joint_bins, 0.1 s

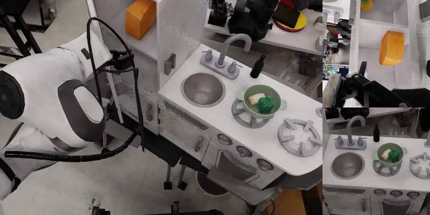R joints 96 31 -94 -131 -9 178 44, 680 42 556, 78 -31 -54, 35 94 -2, 88. Camera 199 -70 1064, 51 -1 -86, -2 -100 0

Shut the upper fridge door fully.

116 123 136 134 126 124 125 255
